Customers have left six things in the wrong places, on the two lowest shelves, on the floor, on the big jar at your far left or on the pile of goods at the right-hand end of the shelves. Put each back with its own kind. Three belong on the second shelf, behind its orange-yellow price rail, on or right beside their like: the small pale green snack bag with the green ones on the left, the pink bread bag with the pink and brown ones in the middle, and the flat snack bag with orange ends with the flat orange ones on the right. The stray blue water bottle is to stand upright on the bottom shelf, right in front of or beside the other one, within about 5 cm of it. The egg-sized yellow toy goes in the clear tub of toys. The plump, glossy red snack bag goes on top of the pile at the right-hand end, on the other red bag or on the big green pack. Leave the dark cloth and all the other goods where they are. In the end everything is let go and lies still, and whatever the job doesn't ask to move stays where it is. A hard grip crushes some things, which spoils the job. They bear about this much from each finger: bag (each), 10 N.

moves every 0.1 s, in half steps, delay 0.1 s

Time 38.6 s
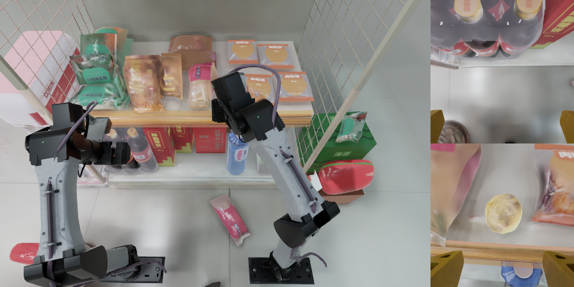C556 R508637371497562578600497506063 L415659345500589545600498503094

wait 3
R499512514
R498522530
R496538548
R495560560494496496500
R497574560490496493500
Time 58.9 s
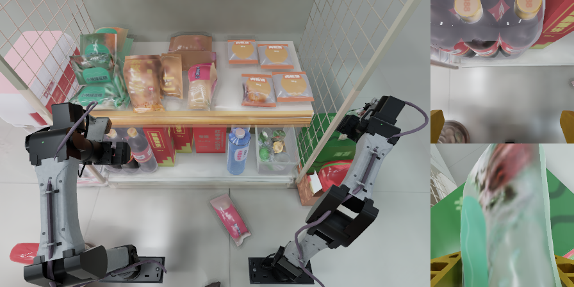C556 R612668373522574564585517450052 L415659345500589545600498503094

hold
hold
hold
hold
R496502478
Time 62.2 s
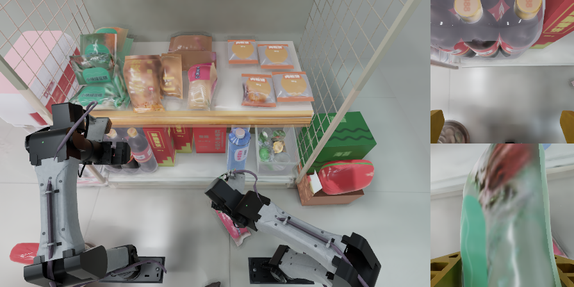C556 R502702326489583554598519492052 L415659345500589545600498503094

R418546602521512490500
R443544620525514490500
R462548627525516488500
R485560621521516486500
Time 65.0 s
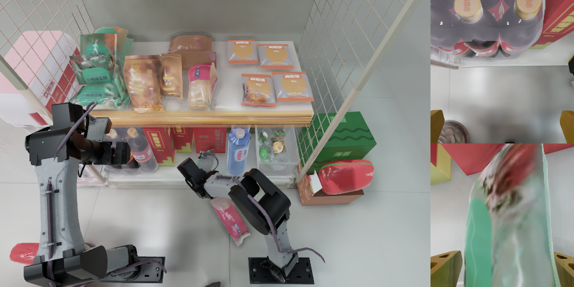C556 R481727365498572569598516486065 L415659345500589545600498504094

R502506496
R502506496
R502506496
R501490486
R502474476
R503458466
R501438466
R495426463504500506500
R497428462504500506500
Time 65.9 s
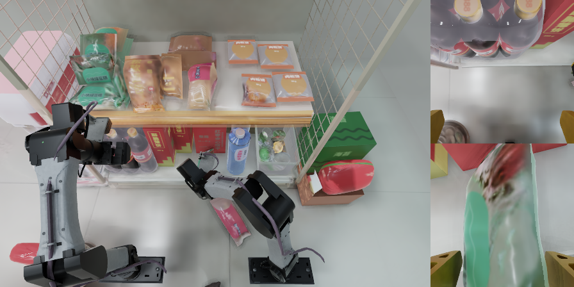C556 R483725362500574567598513486065 L415659345500589545600498504094

R497426464502500504500
R497420466502498502500
R491406483498490498510
R486390503496484494510
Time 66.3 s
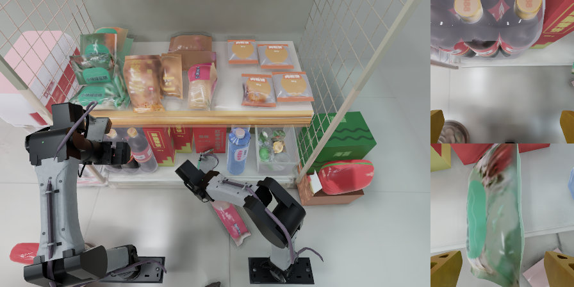C556 R485718355502576564599509486065 L415659345500589545600498504094

R485382517493474487514
R485384519489464483510
R489394517489462483514
R489410511491460483510
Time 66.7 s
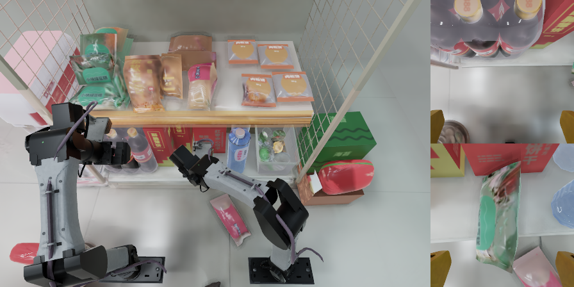C556 R485703356505580559600497495084 L415659345500589545600498504094

R488430501493462483505
R490444495495466484500
R490446493497468484500
R492446493497470484500
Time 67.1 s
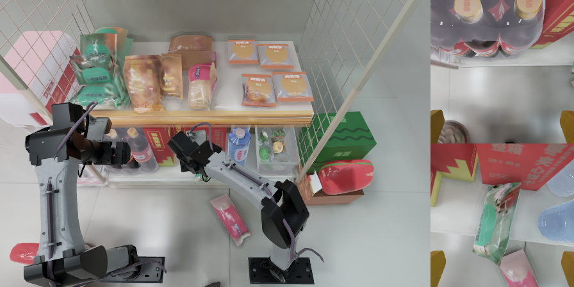C556 R485689357504582558598486514093 L415659345500589545600498504094

R492436493499470486500 L518514503500502502500
R493430491501470486500 L538528507502504502500
R499422490501470488500 L562550507502506504493
R503418490503470488500 L572560504504504506493
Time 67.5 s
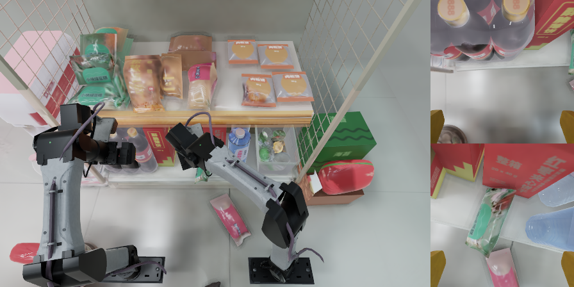C556 R486680357504582557594477527093 L420662346502589546600498499092

R515408491505472492500 L582572502505502508493
R529400490504474496500 L586580505505500510500
R561396487507484509500 L588586505505498510500
R586390481510492521500 L586588507507496511500
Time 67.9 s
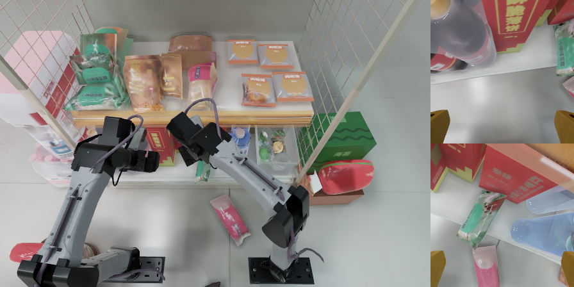C556 R489668357502581558588471537093 L437674349504587550599501490085

R617406469508502531500 L586588505509494513500
R632436458501508534500 L584588506511494513500
R634482452492512529500 L582594508513492513500
R624508453486510525500 L579600510513490515500
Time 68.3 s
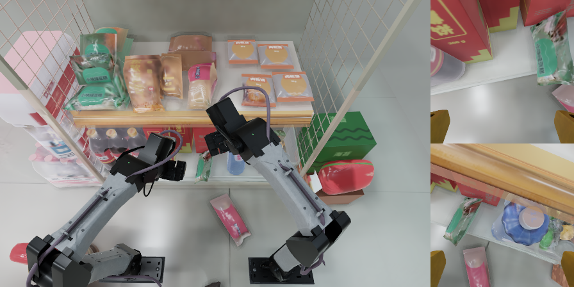C556 R511653355496577563594481528093 L456687351505583556599505484085

R618520453482510521500 L576598508513490515500
R616522451483510519500 L572594508515490515500
R612524446483508517500 L560586507515490515500
R606524448483508515500 L552578506515490515500
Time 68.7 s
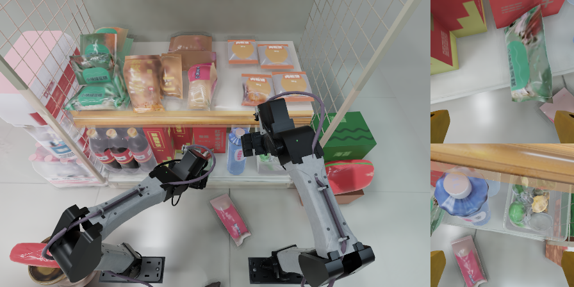C556 R537655351500581558599491513093 L474703352503579562598510483085

R590522451485504513500 L538566507515492513500
R577522458487502511500 L528558506513492513500
R559518462491498511500 L508538503509492513500
R547514467493496510500 L494522500507492511500
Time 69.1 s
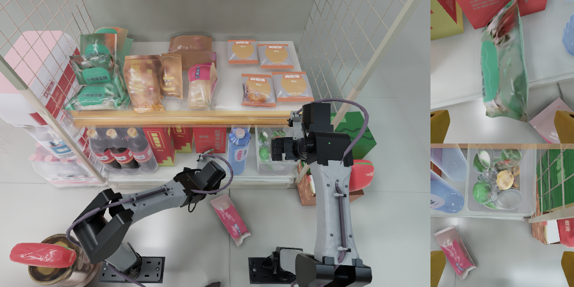C556 R557658345504586551600494501093 L483713354499575566598515484085

R514510475497492510500 L490506501506494506500
R491506481497490510500 L490504501506496504500
R479506486499490510500 L492506499504496504500
R481504486499492508500 L492506499504496504500
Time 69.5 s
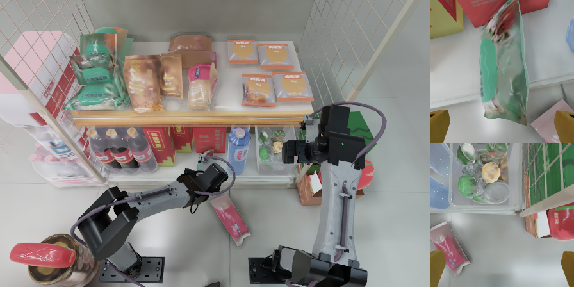C556 R563659343504587549600496500093 L483714354497574567598516486085

R481504488499494508500 L492506497
R483504489499494508500 L494506498
R485502489500494506500 L498506500
R489500491
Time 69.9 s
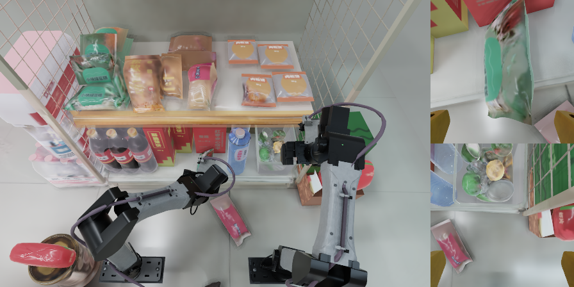C556 R562660342501587549600498502093 L482714354495573568598518488085

R494498496
hold
hold
hold
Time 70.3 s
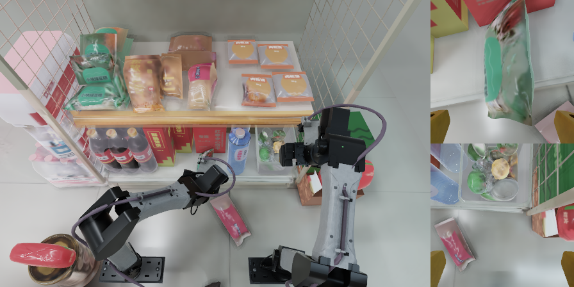C556 R561659341499587549600499504093 L482714354495573568598519488085

hold
L503516512
L506530525
L503548536
L499554544
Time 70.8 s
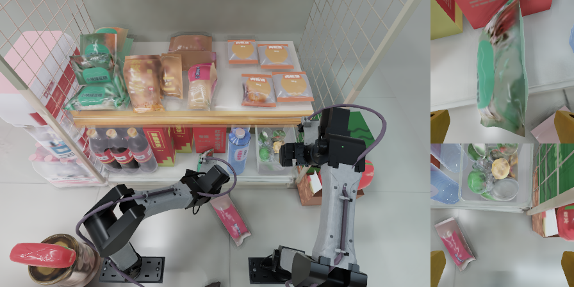C556 R561660341499587549600499504093 L483716355496572569598517488085

L492552550
L494546548496504502500
L499534540496506502486
L503526534496506500486
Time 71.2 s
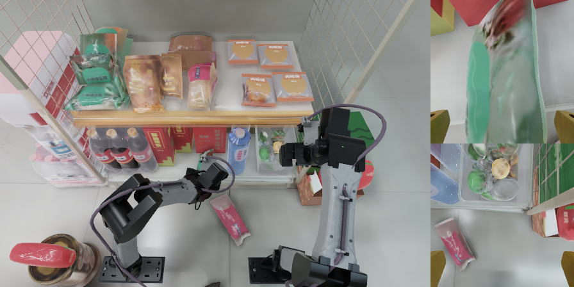C556 R561660341499587549600499504093 L482727363493572569598519490081

L508508527498506498493
L510496521
L510492521
L510492521
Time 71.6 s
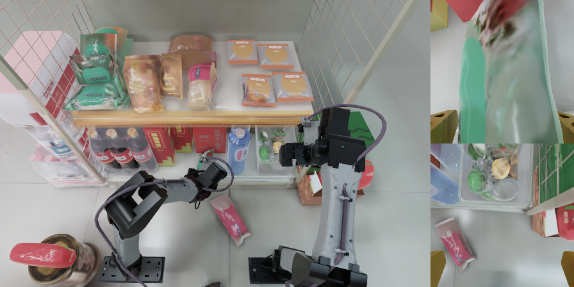C556 R561660341499587549600499504093 L482730364493573568597521488071

L509494519
L508494521
L509494519
L509494519
L509494519498500494479
L509494519498500494479
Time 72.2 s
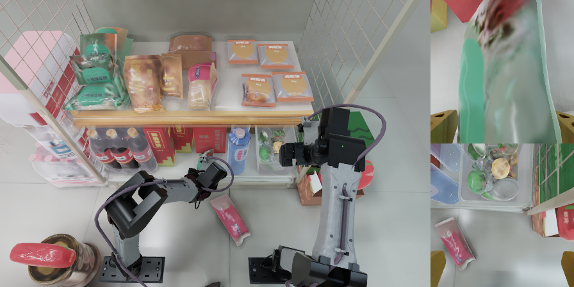C556 R561660341499587549600499504093 L482730364493573568597521487065

L506492521500500496490
L503490518
L501492518
L501492516
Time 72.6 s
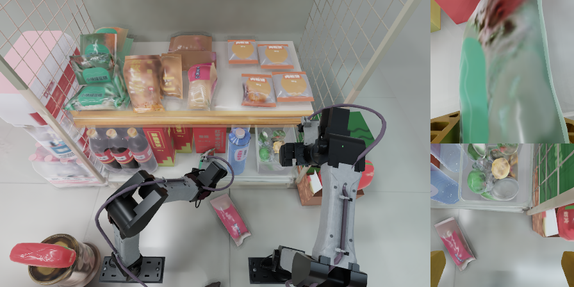C556 R561660341499587549600499504093 L483730364495574567597519486051

L499496510
L500496506
L500496506
L500496504
L500496504
L500496504
L500496502
L500496502
L500496502
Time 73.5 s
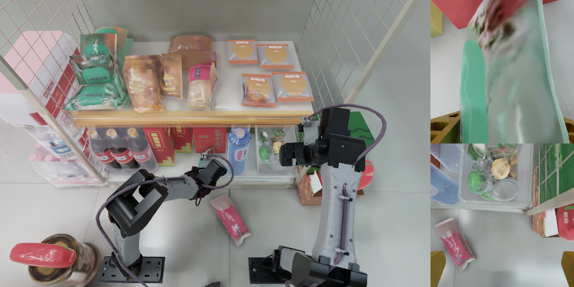C556 R561660341499587549600499504093 L483730366495573568597519487051

L500496502
L500496502
L500496502
hold
hold
L502496500
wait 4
L500484496
L501472490
L501454482
L504436476
L509440485504500494500
L515456491505502492500
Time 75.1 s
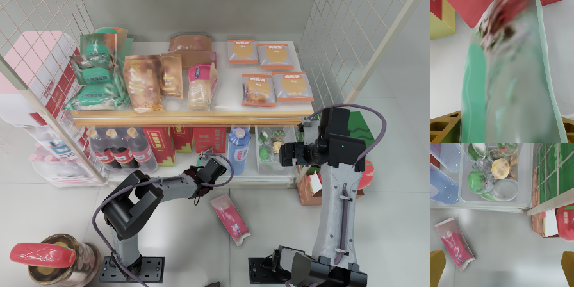C556 R561659341499587549600499504093 L481727365492574566597522488051

L513478489502502494500
L509488485
L509488485
L509488485
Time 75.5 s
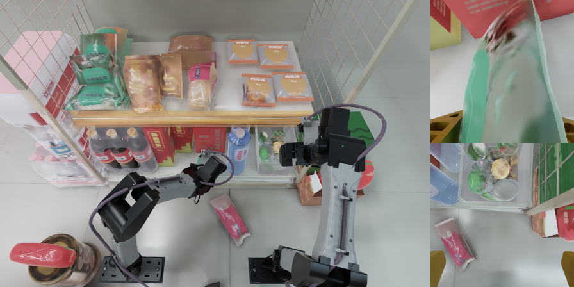C556 R561659341499587549600499504093 L481723366493573568597520489051

L507490487
L503496490
L499502492
L497508492
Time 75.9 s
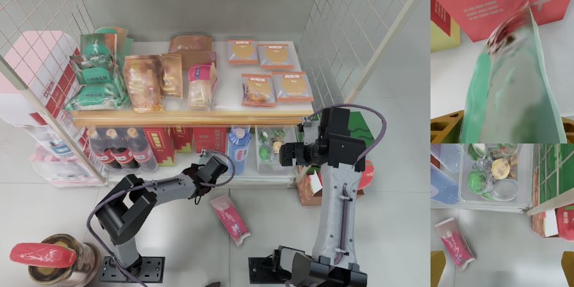C556 R561659341499587549600499504093 L483720365495572569598518488051

L496508494
L496508494
L496508494
L496508494
L496508496
L498506496
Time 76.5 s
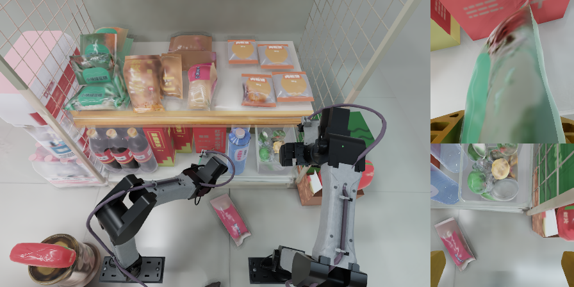C556 R561659341499587549600499504093 L483721364495572569598518488051

L500504498
hold
hold
L500514498
L500524496
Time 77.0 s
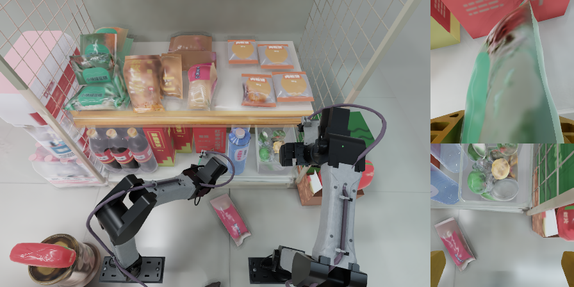C556 R561659341499587549600499504093 L482721364494573568598519488051

L500530496
L502528498
L502530498
L500534498
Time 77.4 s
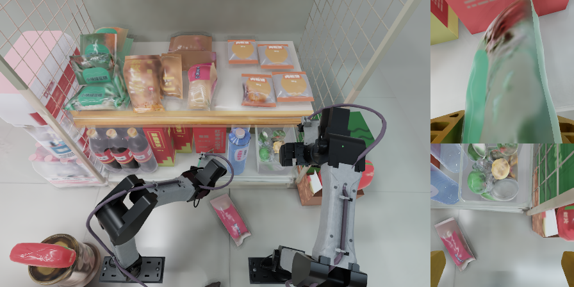C556 R561659341499587549600499504093 L482723363495572569598518488051

L500538498
L500542498
L500540498
L498534498496500504525
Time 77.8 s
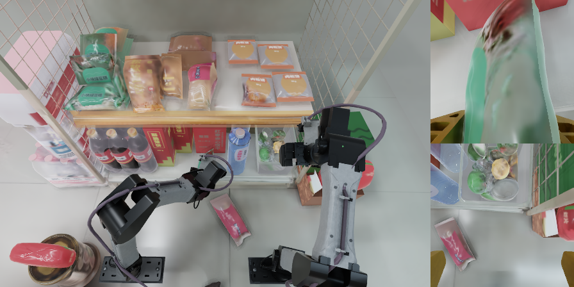C556 R561659341499587549600499504093 L482725363496572569598518488051

L498526498496500504525
L500524500498500502513
L500524500
L500524498
